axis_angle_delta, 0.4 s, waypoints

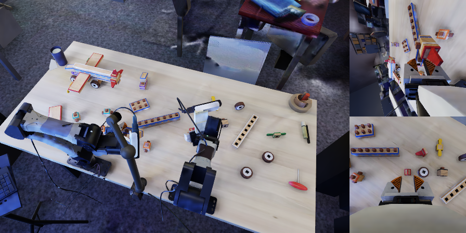R 283 -179 58, 53 37 -77, 58 -81 0, 47. L 163 136 112, 78 -2 -63, -63 -15 -76, 31. Camera -246 -248 1037, 51 17 -85, 32 -95 0

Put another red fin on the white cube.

right position: 2.6 1.7 -3.6; rotation: -0.19 -0.20 -0.96 0.6; gripper: 4.6
left gripper: 0.0
